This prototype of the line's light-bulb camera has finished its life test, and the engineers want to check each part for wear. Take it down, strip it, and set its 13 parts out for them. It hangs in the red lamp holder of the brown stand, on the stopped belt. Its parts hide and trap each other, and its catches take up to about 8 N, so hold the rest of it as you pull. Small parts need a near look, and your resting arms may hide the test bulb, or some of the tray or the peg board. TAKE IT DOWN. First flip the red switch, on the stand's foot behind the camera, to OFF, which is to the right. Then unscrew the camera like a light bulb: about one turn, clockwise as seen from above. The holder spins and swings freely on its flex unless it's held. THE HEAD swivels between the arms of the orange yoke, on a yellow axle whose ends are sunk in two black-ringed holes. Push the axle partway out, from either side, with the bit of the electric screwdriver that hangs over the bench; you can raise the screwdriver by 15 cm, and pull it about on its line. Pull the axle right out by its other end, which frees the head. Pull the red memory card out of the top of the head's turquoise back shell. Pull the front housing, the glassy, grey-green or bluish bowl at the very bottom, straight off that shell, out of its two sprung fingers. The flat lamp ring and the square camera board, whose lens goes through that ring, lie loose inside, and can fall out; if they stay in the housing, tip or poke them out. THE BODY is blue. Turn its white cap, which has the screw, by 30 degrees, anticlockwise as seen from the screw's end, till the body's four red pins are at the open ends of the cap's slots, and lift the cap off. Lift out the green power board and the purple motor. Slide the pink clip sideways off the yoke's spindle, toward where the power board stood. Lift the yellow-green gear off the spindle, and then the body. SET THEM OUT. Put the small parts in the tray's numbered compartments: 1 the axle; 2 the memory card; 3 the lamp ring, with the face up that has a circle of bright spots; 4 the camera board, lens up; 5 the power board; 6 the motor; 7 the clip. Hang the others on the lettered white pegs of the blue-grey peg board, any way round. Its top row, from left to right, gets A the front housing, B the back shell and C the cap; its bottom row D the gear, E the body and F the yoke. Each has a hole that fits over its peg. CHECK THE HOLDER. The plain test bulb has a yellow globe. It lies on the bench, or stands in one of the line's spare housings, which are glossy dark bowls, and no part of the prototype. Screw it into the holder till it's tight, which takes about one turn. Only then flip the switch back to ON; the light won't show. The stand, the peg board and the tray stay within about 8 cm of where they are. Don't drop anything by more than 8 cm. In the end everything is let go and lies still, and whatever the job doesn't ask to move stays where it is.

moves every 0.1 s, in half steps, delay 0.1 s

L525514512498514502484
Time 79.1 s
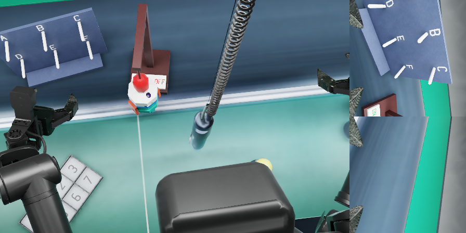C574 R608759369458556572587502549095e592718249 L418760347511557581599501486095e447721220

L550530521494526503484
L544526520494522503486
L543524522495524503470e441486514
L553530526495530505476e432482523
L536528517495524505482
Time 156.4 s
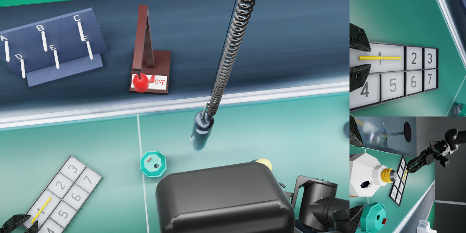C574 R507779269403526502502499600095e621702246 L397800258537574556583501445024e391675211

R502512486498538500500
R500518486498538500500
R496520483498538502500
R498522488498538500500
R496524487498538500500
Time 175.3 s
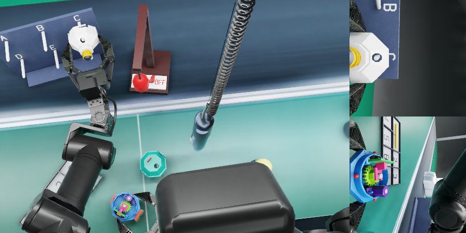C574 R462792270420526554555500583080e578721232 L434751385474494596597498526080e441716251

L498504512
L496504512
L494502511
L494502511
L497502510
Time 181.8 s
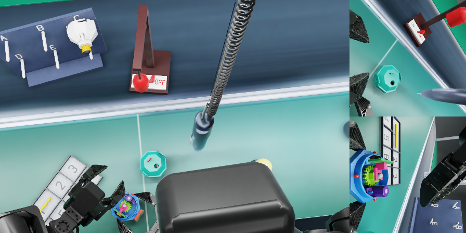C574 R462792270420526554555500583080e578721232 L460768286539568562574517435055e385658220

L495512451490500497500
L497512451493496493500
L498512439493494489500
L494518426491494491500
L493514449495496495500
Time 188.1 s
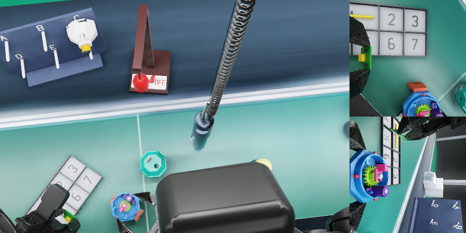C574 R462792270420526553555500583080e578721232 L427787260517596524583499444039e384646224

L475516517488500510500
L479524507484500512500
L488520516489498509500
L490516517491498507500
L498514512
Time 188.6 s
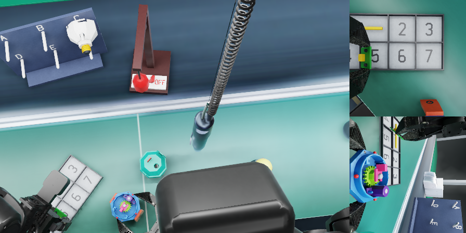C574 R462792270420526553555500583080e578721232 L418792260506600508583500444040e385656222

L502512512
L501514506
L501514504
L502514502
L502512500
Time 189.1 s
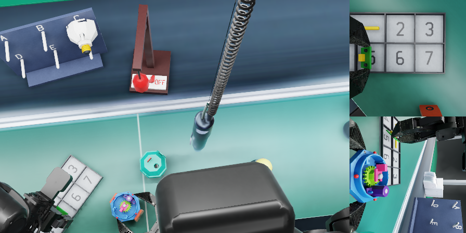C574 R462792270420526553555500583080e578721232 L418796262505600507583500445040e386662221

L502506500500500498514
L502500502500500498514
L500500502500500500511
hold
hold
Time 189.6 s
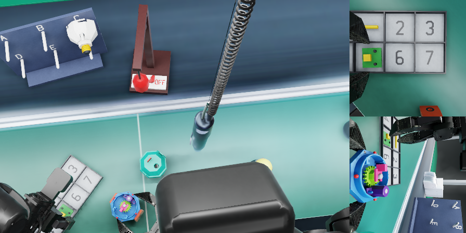C574 R462792270420526553555500583080e578721232 L418797262505600507583499445052e386662221

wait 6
L498468500
L498436498
L528430504506502499494
L564442505511502493494
L581462501509500491485
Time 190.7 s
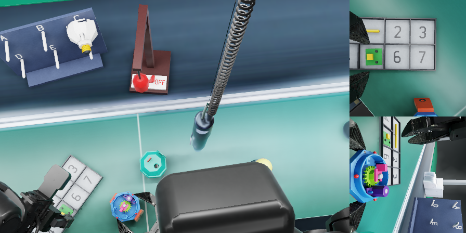C574 R462792270420526553555500583080e578721232 L422786263507599511583500445050e384653224

L573476498507500493487
L571482500507500493491
L568480503507500493493
L572476504507500493500
L568474505507500493500
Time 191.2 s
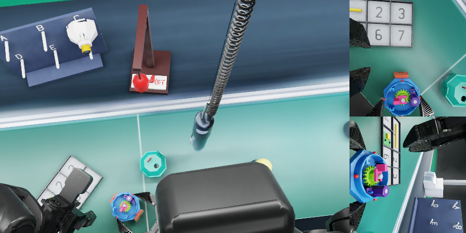C574 R462792270420526553555500583080e578721232 L440779264512598518584500445035e384654223

L570474508507500493500
L567474509509500493500
L565476509509500493500
L540484506
L534492505
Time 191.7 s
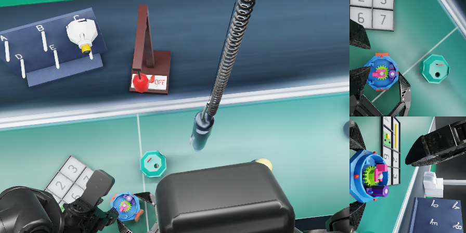C574 R462792270420526553555500583080e578721232 L456773266517595525584499445033e385661222

L533496509504500499500
L537496509505500497500
L526498504
L522498503502502498500
L520498503
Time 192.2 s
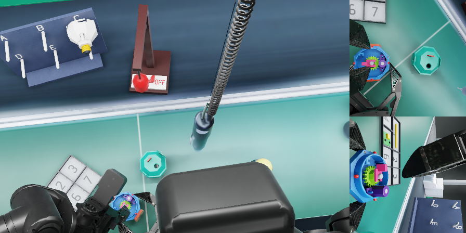C574 R462792270420526553555500583080e578721232 L463773268518595527583500445033e388669220

L518500501
L518498502502500498500
L516498502
L512500500
L508500497
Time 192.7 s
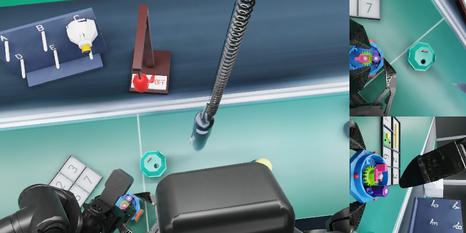C574 R462792270420526553555500583080e578721232 L467772269519594528583500444033e389674220

hold
hold
hold
L502522502
L503544508502498500500
L507550511
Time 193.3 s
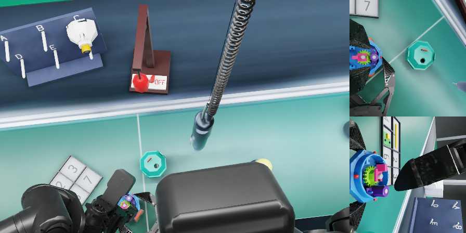C574 R462792270420526553555500583080e578721232 L468775270519594529583501444033e390677219

L509546505
L507528505
L502510502498500500477
L500500500500502500477
L500500500500500500482
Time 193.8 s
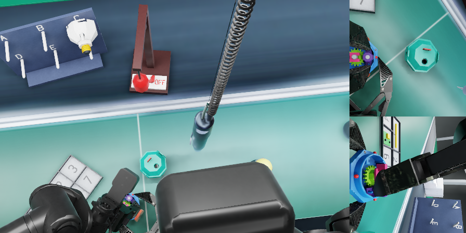C574 R462792270420526554556500583080e578721232 L469782271519594529583500445024e393683219

L498502500500500500491
L498502498500500500493
L498500498500500500494
L498500498498498500494
L498484498
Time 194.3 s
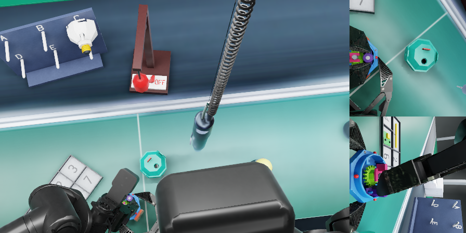C574 R462792270420526554555500583080e578721232 L469782271519594529583500445017e393682219

L500468500
L500460500
L499458504
L497474506
L499490506
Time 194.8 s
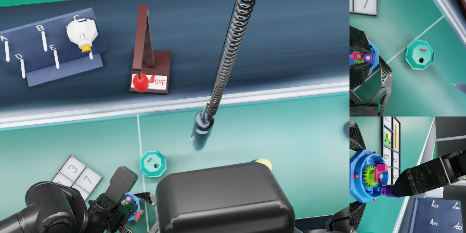C574 R462792269420526553555500583080e578721232 L469775271519594528584499445017e391678220

hold
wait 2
L471500508502502502490
L440504512
L424508512
L447508505499500504504
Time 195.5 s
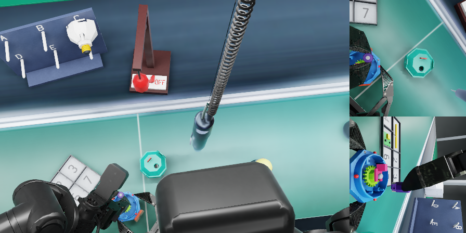C574 R462792270420526553555500583080e578721232 L462774273519594529583500444017e388671221

L449516501
L444524498498500500490
L426532494
L450524493498500502504
L451524491
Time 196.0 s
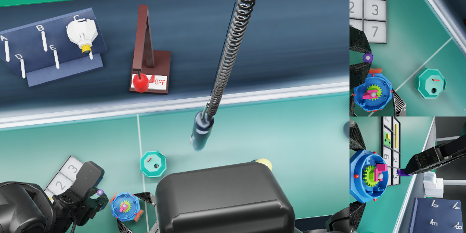C574 R462792270420526553555500583080e578721232 L448779275518594529583502444017e385659222

L443526492498500498490
L426530492
L449522491496498501504
L459526492
L462530495500500500490
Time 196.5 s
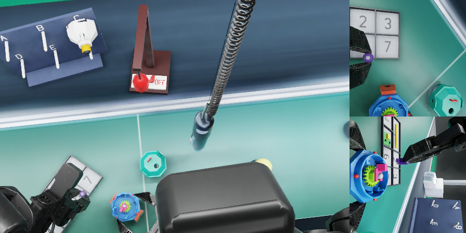C574 R462792270420526553555500583080e578721232 L435784274518594529583501444017e384654223

L460530494
L471524492498498500504
L475520494
L482516496500500498490
L493516495
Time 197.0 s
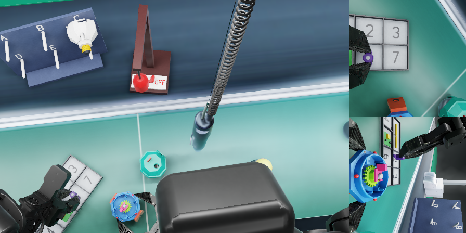C574 R462792270420526553555500583080e578721232 L427790274518594529583501444017e385656222

L499516494498500500504
L503516494
L500516500500498500490
L500516502
L500514500500500500504
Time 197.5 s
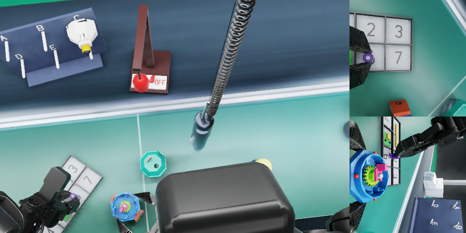C574 R462792270420526553555500583080e578721232 L426794274519594529583500445017e385659221

L500508500500500500517
L500502500500500500516
L500500500500500500513
L500500500500500500505
hold
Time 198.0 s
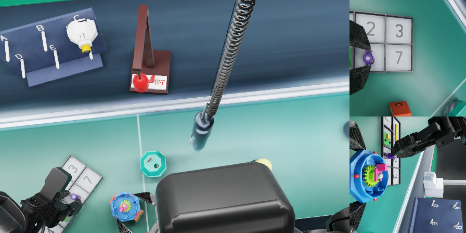C574 R462792270420526553555500583080e578721232 L426795274519594529583501445031e385660221

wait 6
L497468495
L495438493
L525436483
L561446470496500501500
L577462466494498499491
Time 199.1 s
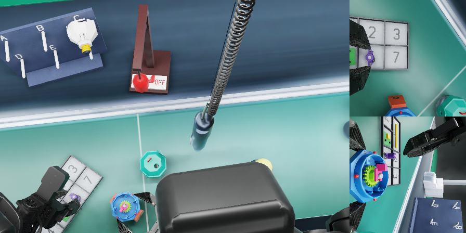C574 R462792270420526553555500583080e578721232 L429785272517594529584501446032e384650224

L574474478498500500491
L567480483500500498493
L567476483
L563474481498498500500
L561476482
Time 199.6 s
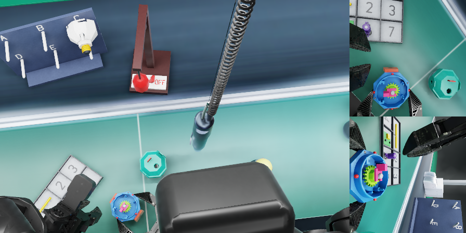C574 R462792270420526553555500583080e578721232 L445778265516595527585501447024e384652223

L541482496
L531486496
L529488494
L531488492
L525490495
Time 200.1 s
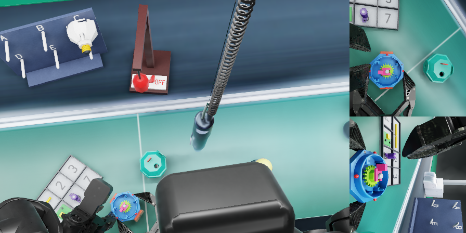C574 R462792270420526553555500583080e578721232 L455774262516595527585500447024e385658222

L521490497500498500500
L516492498
L516494498
L514494498
L516492498
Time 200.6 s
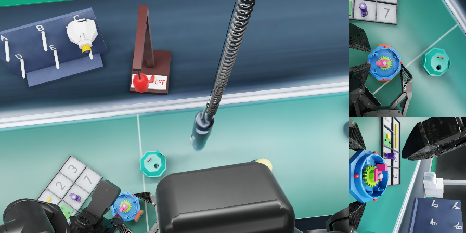C574 R462792270420526553555500583080e578721232 L459773261516595527585500448024e385661221

L512494500
L508496501
hold
hold
hold
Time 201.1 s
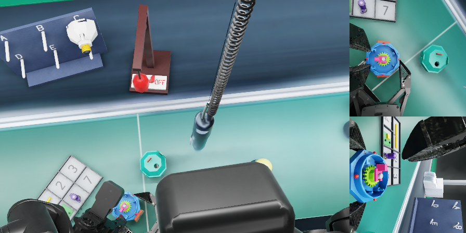C574 R462792270420526553555500583080e578721232 L461772261516595527585500448024e386664220

hold
L505520505498508500500
L511542510498516500500
L510548516500510500500
L509546511
L505526505498498500477
L502508500498498500477
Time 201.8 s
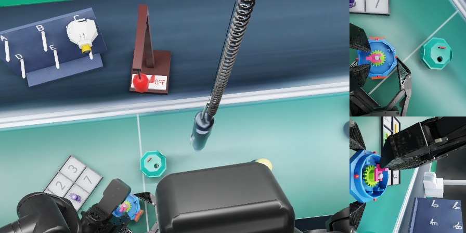C574 R462792270420526553555500583080e578721232 L463781263518595525581500442020e389674218

L500502502500500500485
L498502502500500500494
L498502500500500500494
L498502500500500500494
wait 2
L497502495
L493502491
L490502488
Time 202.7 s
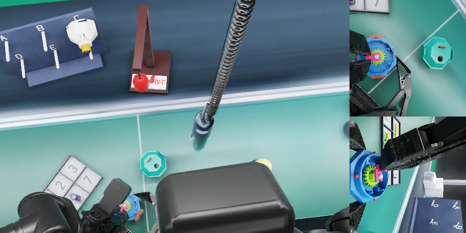C574 R462792270420526554555500583080e578721232 L464781263518595524581499442007e389675218

L490502484
L488502482
L490502484
L493502491
L497502494
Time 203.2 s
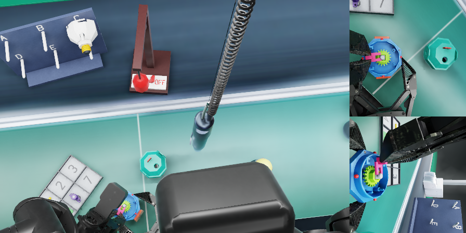C574 R462792270420526553555500583080e578721232 L462781261518595525581500442007e388671218

L499490494
L501476494
L502470500
L500470502
L499482504
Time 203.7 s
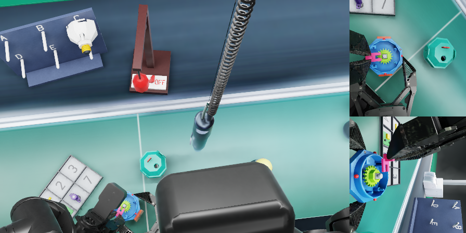C574 R462792270420526553555500583080e578721232 L461777260518595524581499442007e387668219

L500494502
hold
hold
L477506517
L453514534502498502494
L437518544503498505494
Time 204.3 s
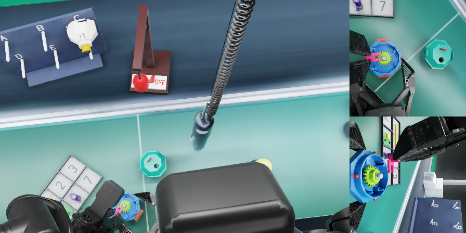C574 R462792270420526553555500583080e578721232 L459777262519595524581499442007e386665220

L446526541
L448532543
L453532544
L455532544
L453532546
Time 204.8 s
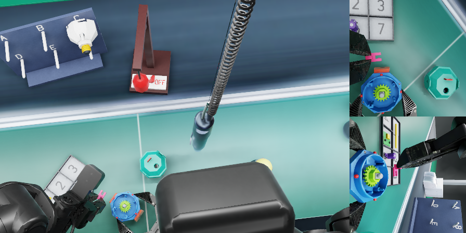C574 R462792270420526553555500583080e578721232 L446784272518595525582500442007e386664221

L453530546
L458532541
L467532532
L475528523498500500494
L481524518
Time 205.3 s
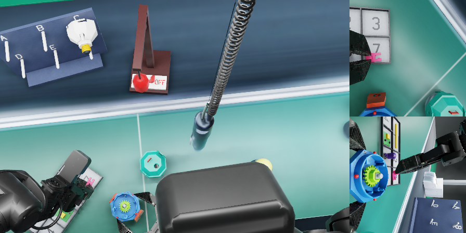C574 R462792270420526553555500583080e578721232 L436792282517595525582500442007e387669221

L484518516
L491512507
L498512502
L502516498
L503516496
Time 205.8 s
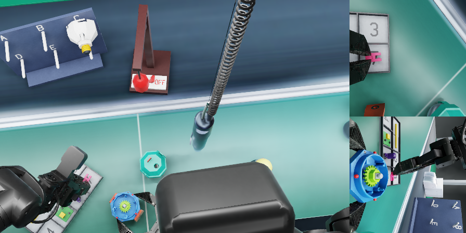C574 R462792270420526553555500583080e578721232 L433796285517595525582500442007e389673222

L502516498
L502516500
L502514498
L500508498500500498519
L502502498500500498519
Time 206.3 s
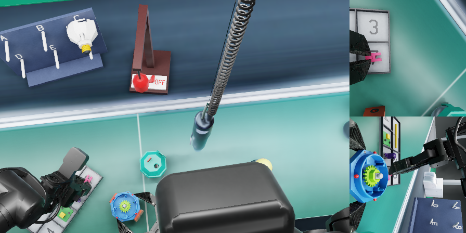C574 R462792270420526553555500583080e578721232 L433799285517595525582500442008e390676221

L501502496500500500515
L499502494498500500506
L501502494
L501502496
hold
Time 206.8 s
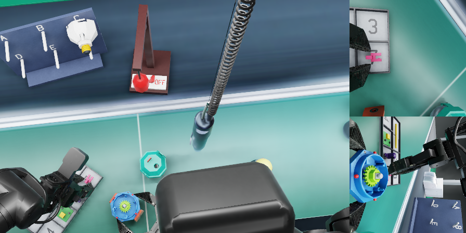C574 R462792270420526553555500583080e578721232 L434799285518595525582500442024e390675221

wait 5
L498468498
L495436493
L517426482497500504500
L547430466493500505500
L573436458492500503500
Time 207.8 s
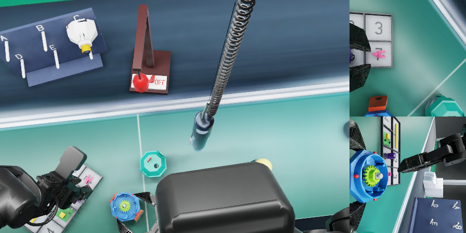C574 R462792270420526553555500583080e578721232 L436788281516596522583499444024e387668222

L574440462494500503500
L571450468494500503506
L562460474495502503506
L553466483498502502505
L534478491
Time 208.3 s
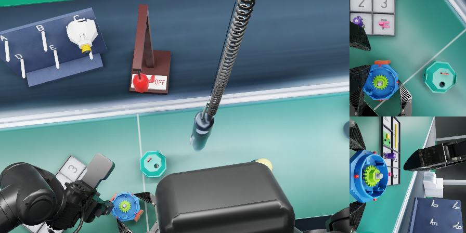C574 R462792270420526553555500583080e578721232 L453776270513598514583497444028e388672223

L527492494500500502506
L528500490499500506505
L532502490
L525502491500500502500
L517502492e519534497
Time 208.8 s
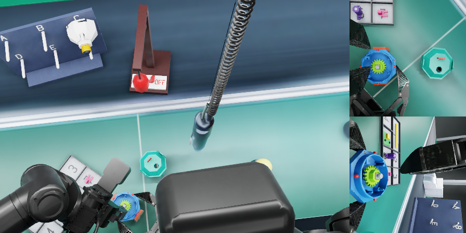C574 R462792270420526553555500583080e578721232 L460774267510599513583499444033e392681224

L517502494498500502500
L513502494
L513502496
L513500496500500502500
L513500496
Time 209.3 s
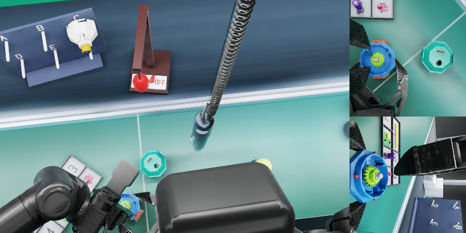C574 R462792270420526553555500583080e578721232 L464775265508599512583500444033e395687223

L506500499
hold
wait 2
L495522503502498502500
L495544507
L502550500
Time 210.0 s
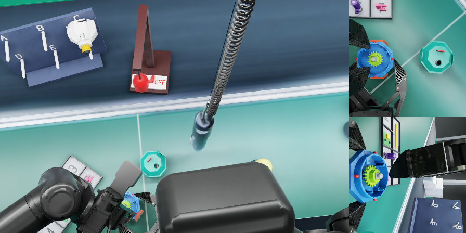C574 R462792270420526553555500583080e578721232 L464776266507599513583501444033e397689224

L504542501
L505526497
L503510496498500500479
L501504496498500500479
L500502498500500500484
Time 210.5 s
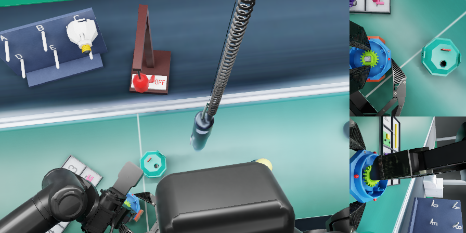C574 R462792270420526553555500583080e578721232 L465785266507599512583501445024e399693223

L500500502500500502493
L500500500500500500493
L500500502500500500493
L498486500
L500472500
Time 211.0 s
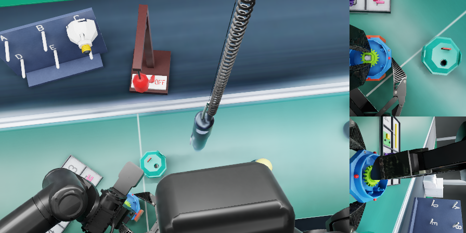C574 R462792270420526553555500583080e578721232 L465784266507599512583501445020e399693223

L499466504
L499466504
L499478504
L499492504
hold
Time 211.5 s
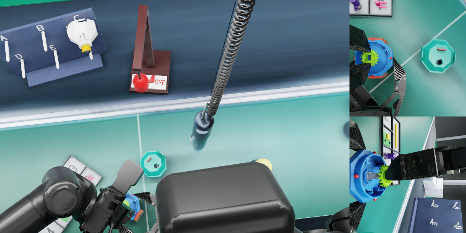C574 R462792270420526553555500583080e578721232 L465778266507599512583501445020e398690224

hold
L477494523510496499490
L455492544520492499490
L449492543520492499504
L456494538518492499500
L453496544518488499500
